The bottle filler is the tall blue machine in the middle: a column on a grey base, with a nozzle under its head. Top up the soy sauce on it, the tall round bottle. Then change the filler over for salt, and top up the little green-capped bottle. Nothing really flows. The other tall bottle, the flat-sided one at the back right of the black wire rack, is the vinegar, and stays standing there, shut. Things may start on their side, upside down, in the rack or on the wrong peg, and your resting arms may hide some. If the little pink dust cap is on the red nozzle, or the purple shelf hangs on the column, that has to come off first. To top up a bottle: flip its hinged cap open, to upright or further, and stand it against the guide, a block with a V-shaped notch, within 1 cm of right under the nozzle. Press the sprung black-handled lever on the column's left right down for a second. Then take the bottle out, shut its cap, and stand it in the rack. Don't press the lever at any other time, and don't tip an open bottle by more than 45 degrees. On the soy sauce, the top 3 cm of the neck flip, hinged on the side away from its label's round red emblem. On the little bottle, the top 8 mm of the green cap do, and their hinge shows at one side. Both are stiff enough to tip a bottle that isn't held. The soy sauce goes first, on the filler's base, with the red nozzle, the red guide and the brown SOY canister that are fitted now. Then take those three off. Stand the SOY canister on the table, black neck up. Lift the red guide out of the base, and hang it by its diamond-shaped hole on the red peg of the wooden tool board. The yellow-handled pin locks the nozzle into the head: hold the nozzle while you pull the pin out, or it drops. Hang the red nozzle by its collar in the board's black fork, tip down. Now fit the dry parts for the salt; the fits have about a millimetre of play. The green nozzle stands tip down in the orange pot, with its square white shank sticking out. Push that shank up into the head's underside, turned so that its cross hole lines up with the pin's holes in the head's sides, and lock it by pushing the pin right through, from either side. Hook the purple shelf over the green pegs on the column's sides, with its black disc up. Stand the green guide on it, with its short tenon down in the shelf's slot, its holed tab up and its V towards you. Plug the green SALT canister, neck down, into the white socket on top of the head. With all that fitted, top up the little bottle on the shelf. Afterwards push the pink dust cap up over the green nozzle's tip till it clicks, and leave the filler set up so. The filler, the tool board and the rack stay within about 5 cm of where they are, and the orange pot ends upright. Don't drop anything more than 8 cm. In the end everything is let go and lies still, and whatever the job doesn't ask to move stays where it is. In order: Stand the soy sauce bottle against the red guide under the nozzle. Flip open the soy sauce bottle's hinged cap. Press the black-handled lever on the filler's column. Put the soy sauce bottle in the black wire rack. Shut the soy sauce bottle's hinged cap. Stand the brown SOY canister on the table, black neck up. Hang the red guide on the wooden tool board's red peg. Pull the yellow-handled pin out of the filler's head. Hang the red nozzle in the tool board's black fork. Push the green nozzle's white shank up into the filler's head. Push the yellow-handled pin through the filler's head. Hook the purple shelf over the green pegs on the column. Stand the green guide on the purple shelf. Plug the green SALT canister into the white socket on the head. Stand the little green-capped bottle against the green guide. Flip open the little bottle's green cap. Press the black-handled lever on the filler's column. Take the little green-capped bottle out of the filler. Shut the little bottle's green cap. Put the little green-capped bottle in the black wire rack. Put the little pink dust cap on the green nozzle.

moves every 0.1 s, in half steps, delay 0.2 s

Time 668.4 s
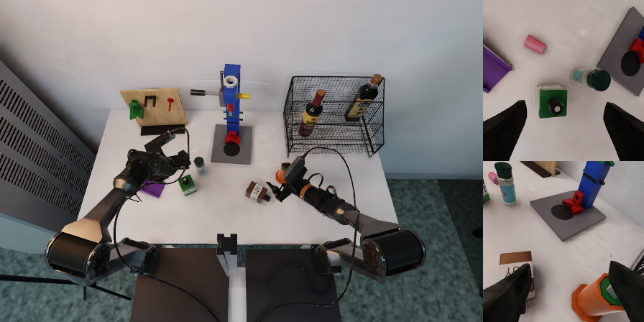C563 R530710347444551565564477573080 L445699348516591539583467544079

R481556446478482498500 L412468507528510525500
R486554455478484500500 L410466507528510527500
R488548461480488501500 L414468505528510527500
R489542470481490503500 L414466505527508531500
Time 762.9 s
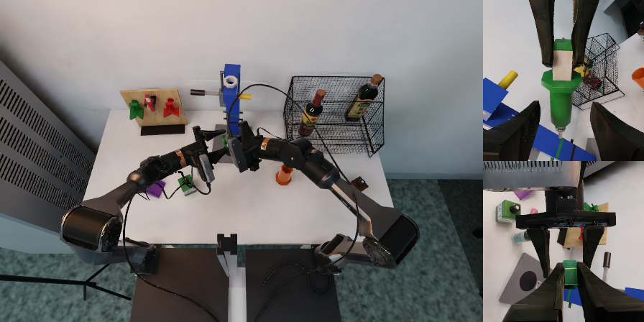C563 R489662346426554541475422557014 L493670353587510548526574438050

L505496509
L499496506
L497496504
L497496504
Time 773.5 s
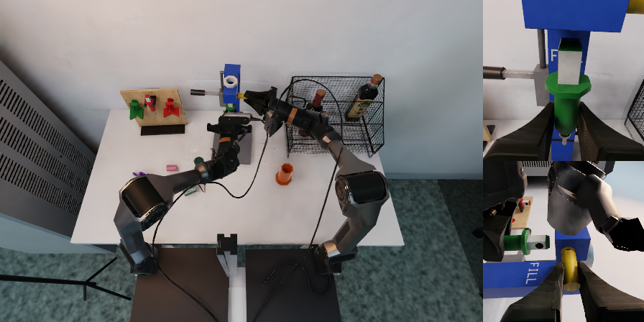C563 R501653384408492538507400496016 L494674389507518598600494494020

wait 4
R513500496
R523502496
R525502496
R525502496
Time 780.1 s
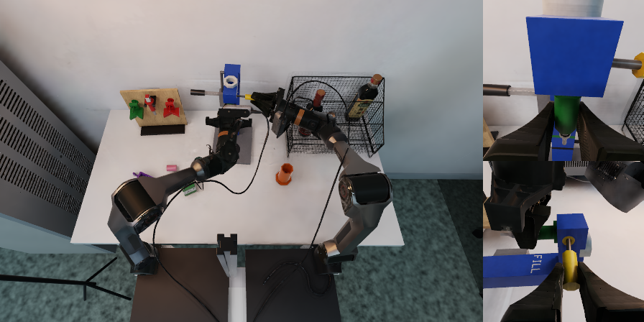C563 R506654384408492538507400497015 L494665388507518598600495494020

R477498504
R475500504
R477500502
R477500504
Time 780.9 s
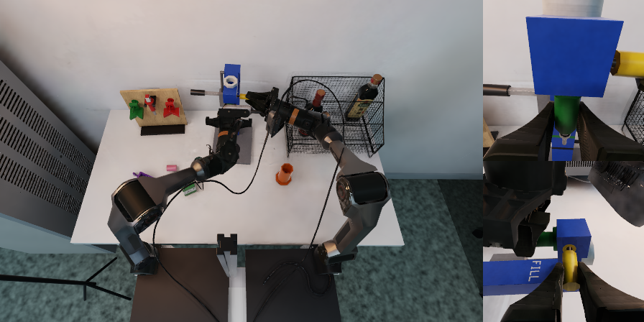C563 R502654384408493539506400497015 L494665388507518598600495494020

R487500502
R487500502
R487500502
R489500502
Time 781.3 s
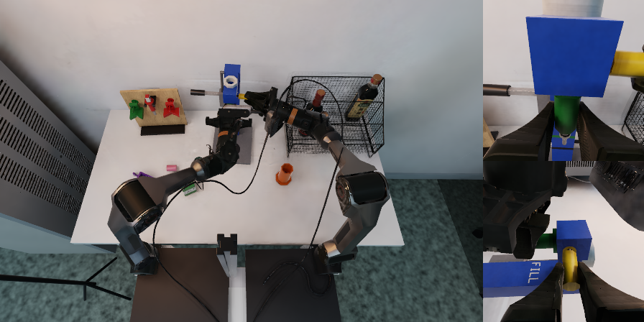C563 R501654384408493539506400496015 L494665388507518598600495494020

R500500500
R500500500
hold
hold
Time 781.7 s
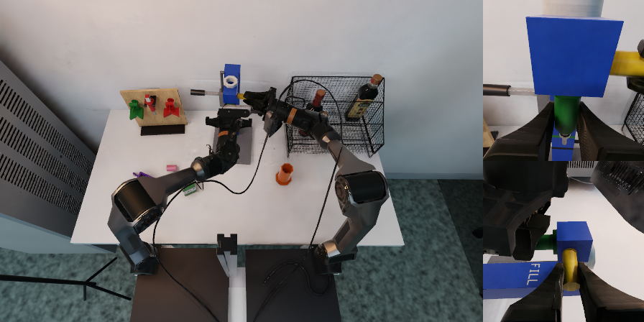C563 R501654384408493538506400496015 L494665388507518598600495494020

L500500500500500502530
L500500500500500502530
L500502500500500502521
L502518502
L502522502
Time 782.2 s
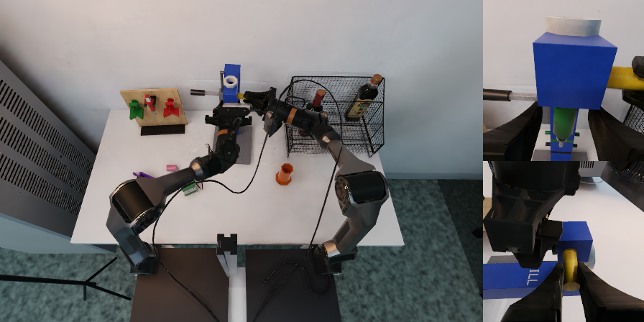C563 R501654384408493538506400496015 L494661388507516598600493494049

L502520502
L500518502
L500516502
L500514500
L500510500
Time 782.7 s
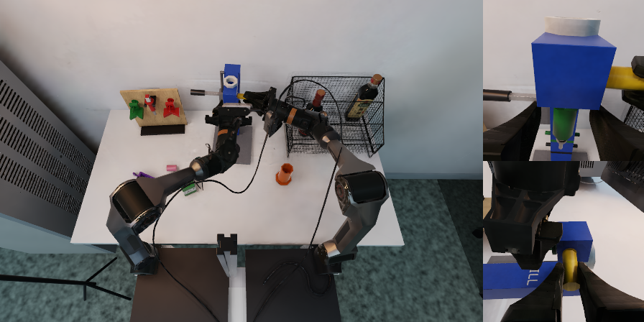C563 R501654384408493538506400496015 L494662388507516598600494494049

L500506500
R498500500
R494500501
R492500501
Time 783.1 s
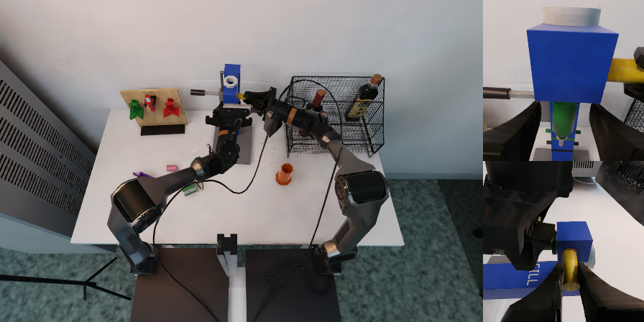C563 R501654384408492538507400496015 L494663388507517598600495494049

R490500500
R490500500
R490500500
R490500500
R490500500
R490500500
R490500500
R490500500
R490500500
R490500498
R489500496
R489500496
R489500496
R489500496
R489500496
R489500496
R489500496
R489500496
R489500496
R489500496
R489500496
R489500496501500496490
R489500494499500492490
R489500496499500494490
R489500496
R493500495503500494490
R493500495503500494490
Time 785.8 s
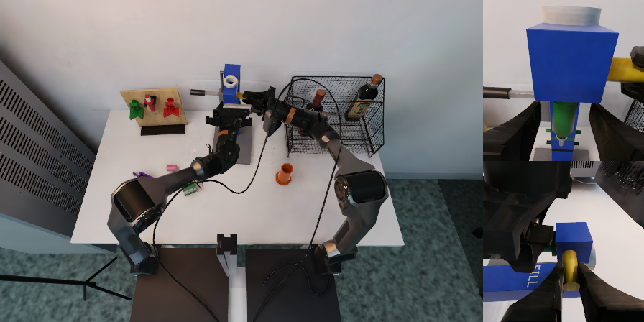C563 R500654384408493538507400497015 L494663388507517598600495494049

R493500495503500494490
R494500497503500494490
R494500497503500494490
R492500497503500494490
R494500497
R494500497
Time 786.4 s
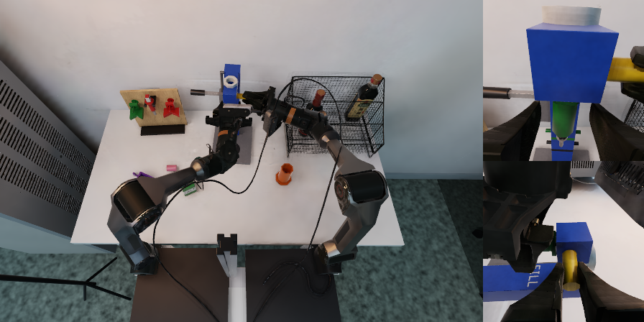C563 R500654384408493538506400497015 L494663388507517598600495494049

R495500495503502496531
R494500497503502496531
R496500497503502494523
R511502508503506496500
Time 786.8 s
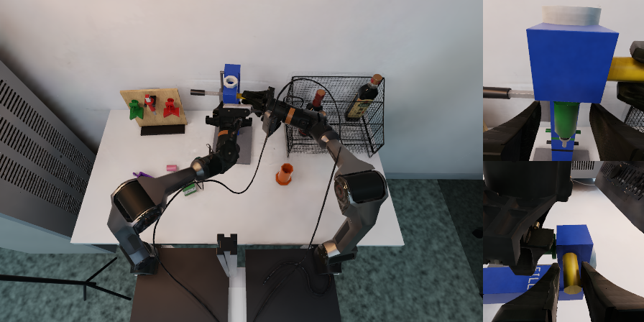C563 R497653382407493536506400497043 L494664388507517598600495494049

R513502508501506496500
R509502508
R507502505
R506502503
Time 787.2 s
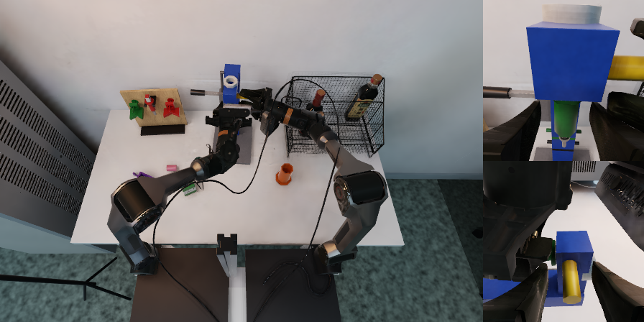C563 R498653383407494537504400496046 L494664388506517598600495494049

R504502503
R504502501
hold
hold
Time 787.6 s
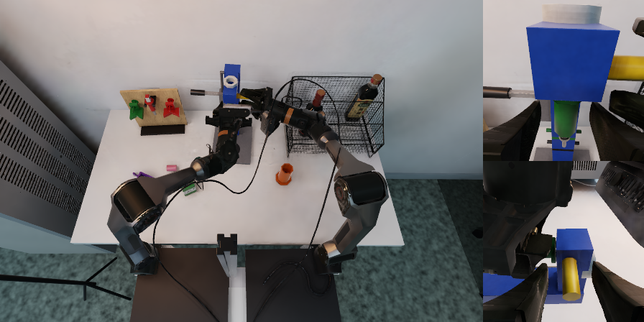C563 R498653383407495537504400496046 L494664388506517598600495494049

hold
hold
hold
hold
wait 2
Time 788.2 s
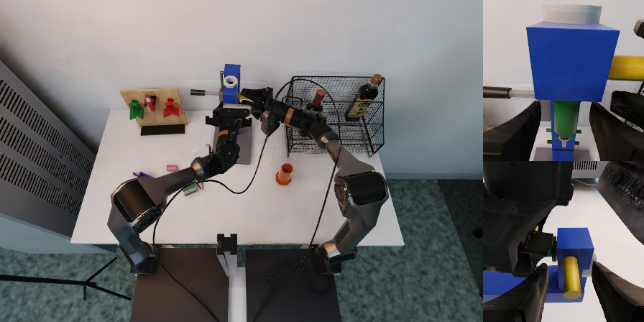C563 R499654383408495538504400497046 L494664388507517598600495494049

hold
R526502488 L499496471
R555504477 L498492441
R551502476 L498492443
R534498478493498507500 L492490454499504504500
R520498479481498513500 L488492465500510510500
R510498479470498521500 L484498475499514516500
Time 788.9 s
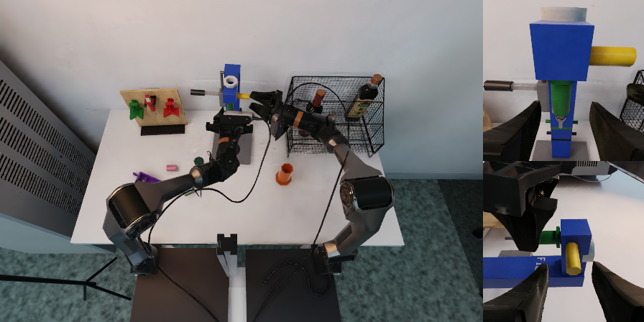C563 R506655381408496540504400498046 L495663381508517598600496493049

R505496483461498528500 L489502482499518518500
R501494484458500531500 L492502490499516518500
R499494482456500533500 L491502492500514514500
R498494479456500533500 L489504494500514514500
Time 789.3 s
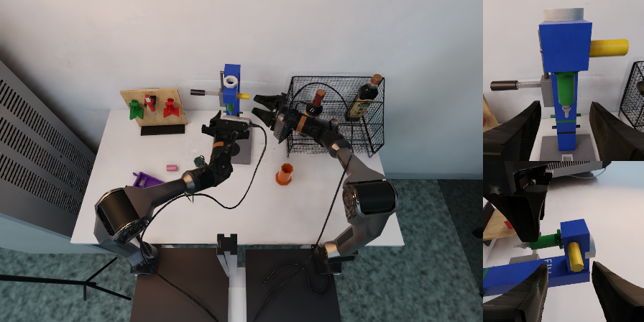C563 R508655378409494542514402516046 L493664377513519597599504486049

R496494477456500533500 L485508493497514516500
R492496474458498533500 L475516490496518524500
R492496474458498533500 L464524486495524532500
R492498474458500533500 L454532482493528537500
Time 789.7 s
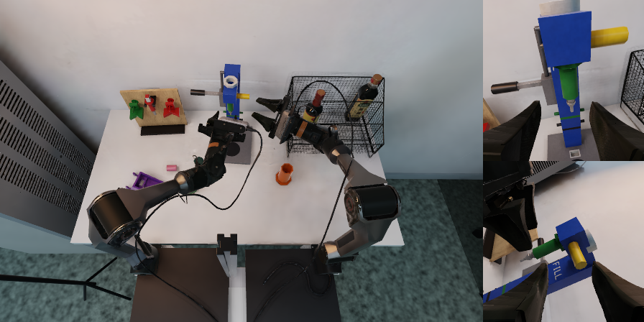C563 R509655376412490546530413538046 L491666377518522596597512479049

R491498472456500533500 L449538479493528539500
R493498472456500531540 L443542476493528541540
R492500474456500531540 L442544474492528543540
R494502477456500531535 L440546471490528543532
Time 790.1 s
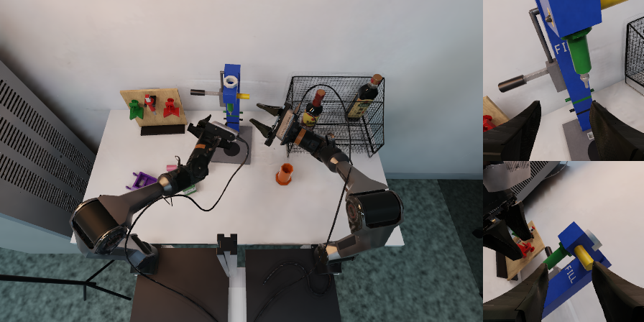C563 R508655371414487549544432559069 L481673373526531591587533464073

R494504477456500531515 L440546471489526543512
R496504477456500531505 L438548469486526544500
R496506477456502531500 L437548467486524544500
R494506477456502531500 L437548465484522544500
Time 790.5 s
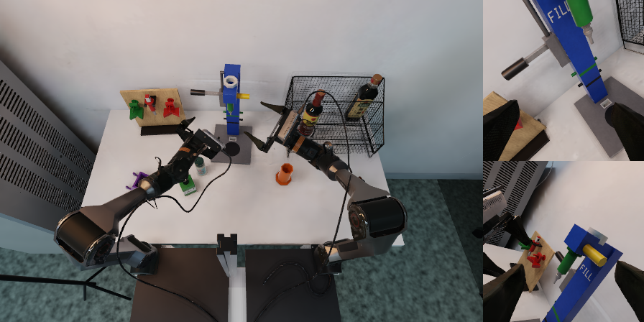C563 R508656367417486553554456572094 L471681369530544585572549450095

R494506477456502531500 L437548465484522544500
R496506475456500531500 L435548464482520544500
R496506475456500531500 L435548462482520546500
R496506475456500531500 L436548460480518545500
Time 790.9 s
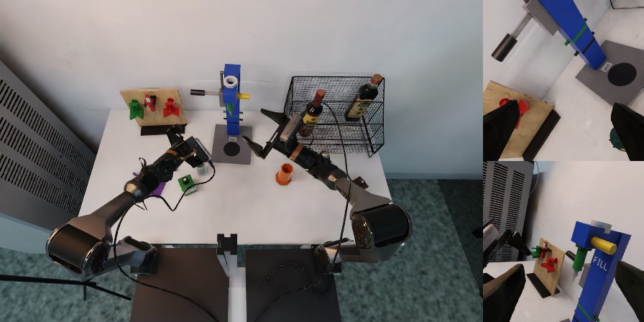C563 R508657364419486557559480578094 L462688365527556579555558440095

R496506475458500531500 L436546460478518545500
R496506475458500529500 L434546460476516543500
R496506475458500529500 L434544460475514540500
R496506475456500531500 L434542460475514540500
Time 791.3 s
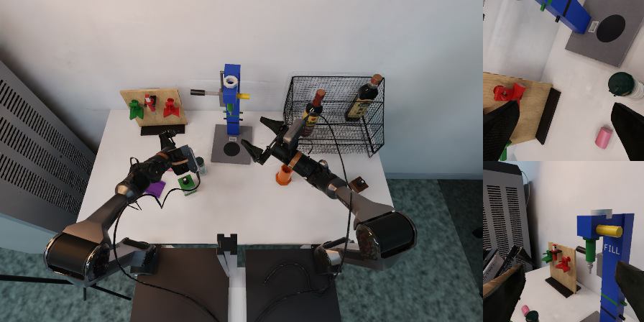C563 R508659360422488561560512579094 L450696359518571568530562427095

R497508473456500531500 L434540460473514540500
R497508473458500531500 L434536462473514540500
R499508473458500531500 L435536464471514540500
R498508475458498531500 L435536466469512539500
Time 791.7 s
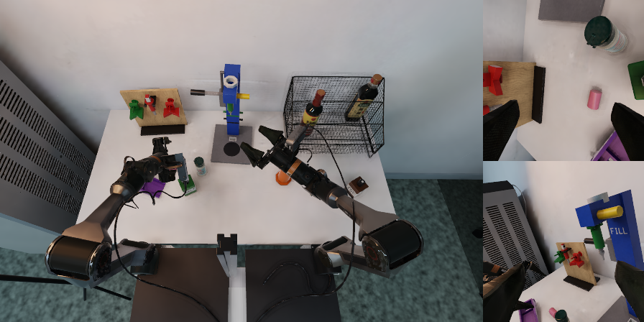C563 R508660356424490564557537573094 L441703354508582557513556418095

R498508475458498531500 L435540464467512539500
R497510473458498531500 L435542464465512539500
R497510473458498529500 L435542464465510537500
R499510473458498531500 L437540467463510536500
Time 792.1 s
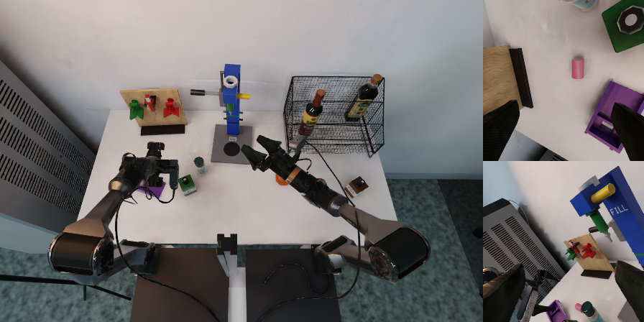C563 R508662352425492566548562562094 L431708349493590544496544410095

R499508473458498531500 L437540467463508536500
R497510473458498531500 L444536470464508534500
R497510473458498529500 L450534473464506530500
R499510473458498529500 L459530481469506525500
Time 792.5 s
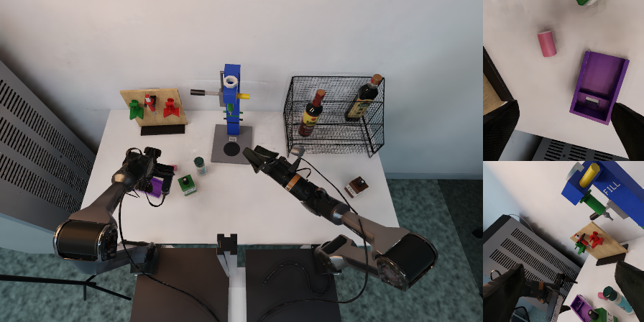C563 R508665347426496567534584543094 L421715344476594526483522404095

R499510473458498529500 L465528482472504523500
R499510473458498529500 L474524485478502519500
R498510477463498528500 L482518489481502515500
R499506484474498520500 L487512492488500510500
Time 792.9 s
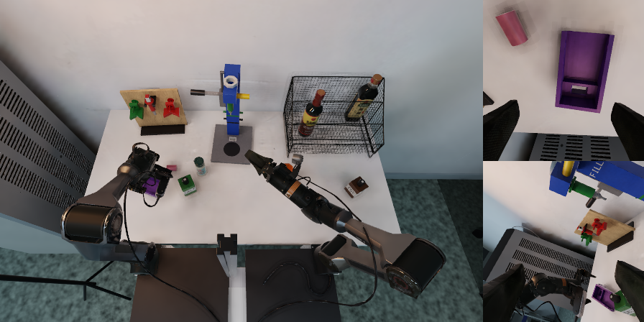C563 R509667343426499567521594525094 L416719342467593516478509403095

R498504486477498516500 L491508492488500508500
R496504485479498517500 L491508492491500507500
R496504487481498513500 L493506493491500507500
R498504489484498511500 L495504491493500505500
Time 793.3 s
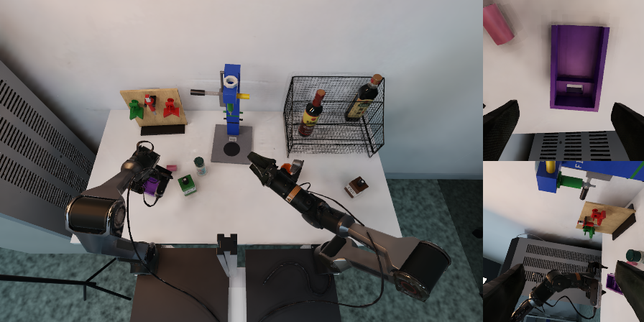C563 R509668340426501567511599511094 L415720342464592512477504403095

R498502489484498511500 L495502491495498503500
R498502489486498510500 L495502491
R497502491488500508500 L495502491
R497502493491500507500 L497502493
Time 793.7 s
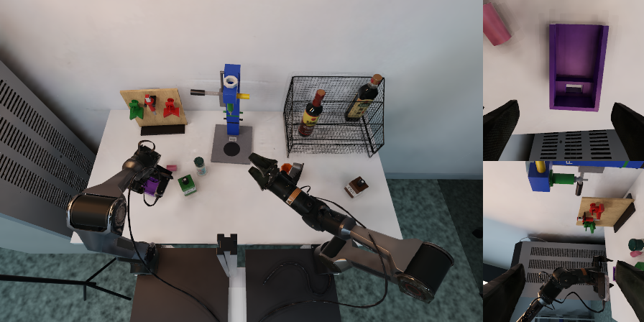C563 R509669339425502566504600501094 L415721342463592511477503403095

R497502493493500505500 L499502494
R497502495
R496500497
hold
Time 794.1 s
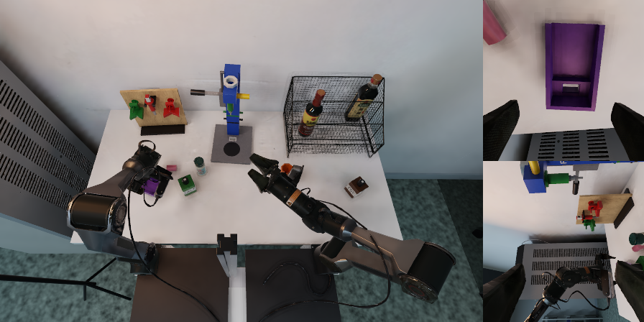C563 R509670338425503567502600497094 L415721341462592510477501403095

hold
hold
hold
hold
hold
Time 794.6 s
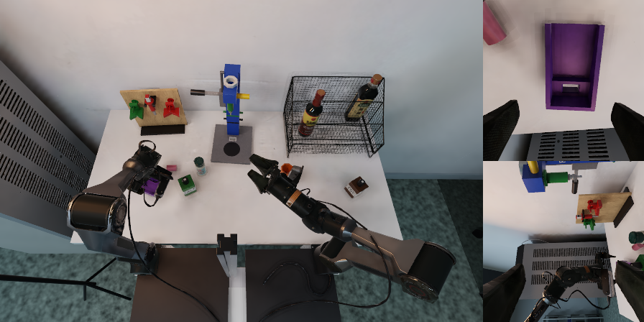C563 R509670338425503566501600497094 L415721341462592510477501403095

hold
L490518496498500502500
L481536493496500501500
L476546496
L478546500
L483538507
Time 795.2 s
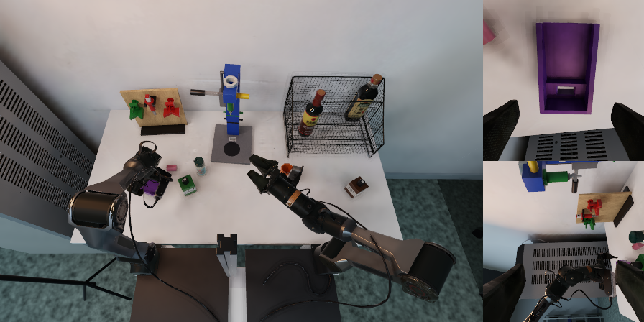C563 R508670337425503566501600497094 L413725339460592506478497403095

L491524507
L491520507
L491520505
L491522505
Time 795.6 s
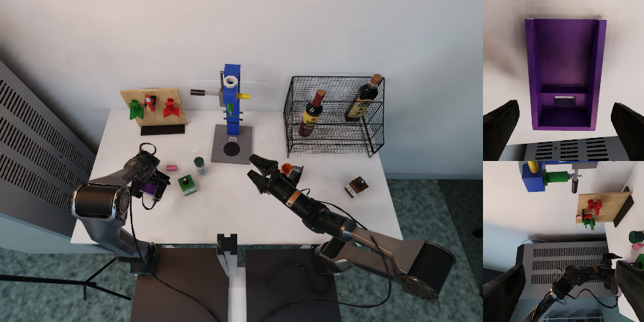C563 R508670337425503566501600497094 L411729341461592507477498403095

L493520503
L495514503
L495514503
L493516503
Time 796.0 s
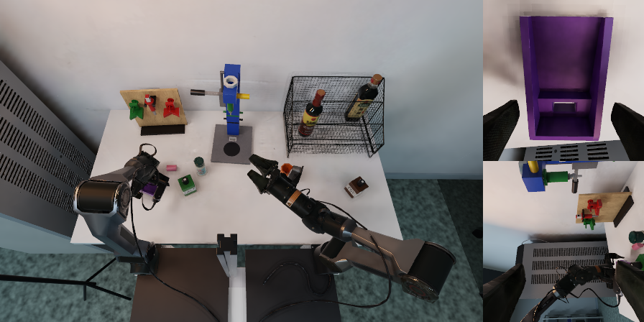C563 R508670337425503566501600497094 L410732341461592507477498403095

L493516503
L496510501
L498506502
L500504502
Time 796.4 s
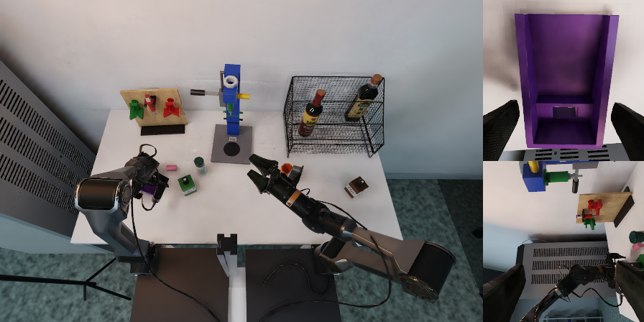C563 R508669337425503566501600497094 L409734341461592508477498403095

hold
L500504502502500498460
L500502500500500498460
L500502500500500500471
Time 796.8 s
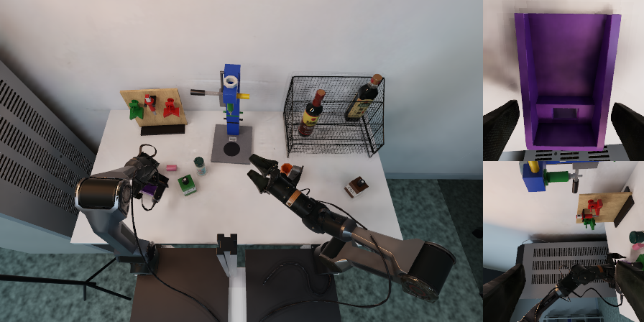C563 R508669337425503566501600497094 L409734341461592508477499403073

L500500500500500500487
L500500500500498500487
L500500500500500500487
hold
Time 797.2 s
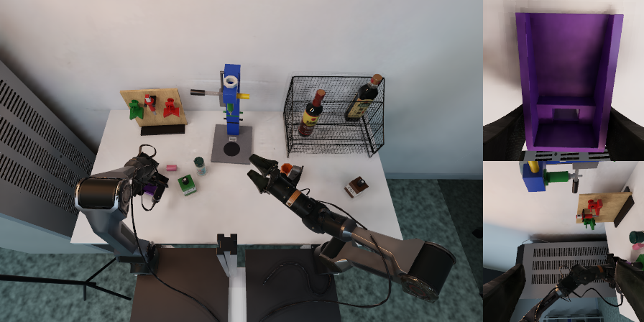C563 R508670337425503566501600497094 L409734341461592508477499403065

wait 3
L500480500
L500458500
L502444502506502499490
L505436507515504496490
L517434517530510493490
L529436521538514490490
L544438528543518487490
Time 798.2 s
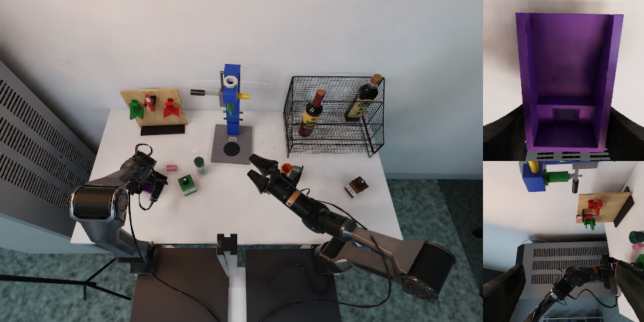C563 R508670337425503566501600497094 L409727341462592514475504403065

L557438536547520486490
L566436542547524484490
L572434541547524484490
L576434542548524482490
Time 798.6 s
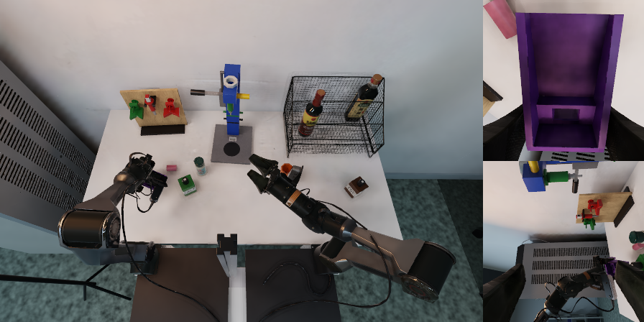C563 R508670337425503566501600497094 L417718345472588539465529411065

L578432540546526480490
L583432537547526478490
L585430535546528480490
L590430530545528475490
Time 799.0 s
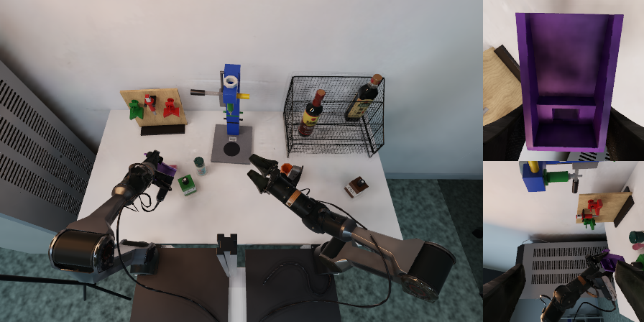C563 R508670337425503566501600497094 L428711350487579560458551425065

L593428526543530475490
L594426522541530475490
L594426518539530472490
L571440512530522477490
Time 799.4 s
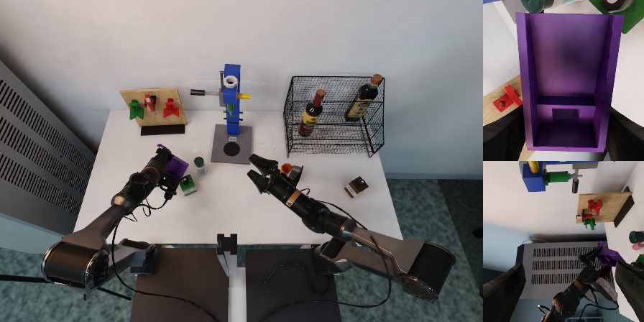C563 R508670337425503566501600497094 L441704353506566575454568443065

L573436511529522475490
L582430508529526471490
L594420508532530465490
L601414505535534463490
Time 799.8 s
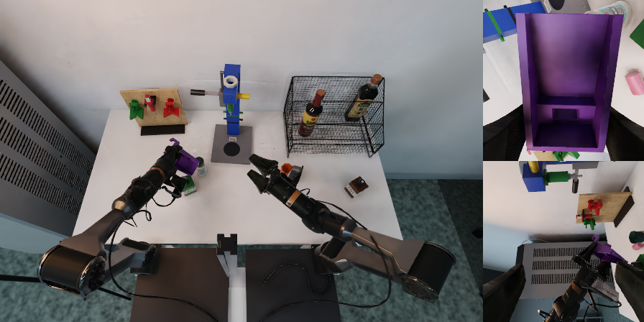C563 R508670337425503566501600497094 L450699354519557580457578455065

L601412501533534461490
L601414501529534460490
L598418499525534460490
L598416499524534457490
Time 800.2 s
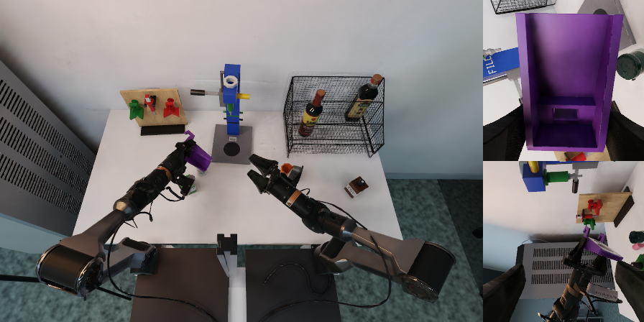C563 R508670337425503566501600497094 L466689355545538581467591476065

L593412500523534459490
L589410499521532459490
L578418497519528463490
L568424496516526466490
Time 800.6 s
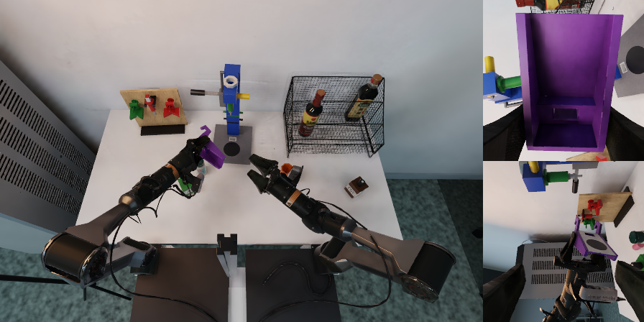C563 R508670337425503566501600497094 L479681355563521575482598488065

L556432495513522470490
L545438496511518473490
L535446496510514477490
L529452497509512481490
